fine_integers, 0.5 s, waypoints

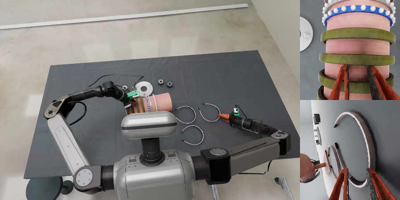R 360 -502 31, 58 68 -45, -29 -35 -89, 22. L 438 78 210, 5 -47 -88, -99 -12 0, 22. Camera -95 10 1200, 48 -3 -88, -10 -99 -2
35987,-50196,3071,-19429,7159,-4433,2171,43780,7768,20992,20680,-18358,5164,2242

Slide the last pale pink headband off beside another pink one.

37410,-45002,10893,-21662,6117,-3924,2214,43779,7856,20577,20806,-18384,5106,2213
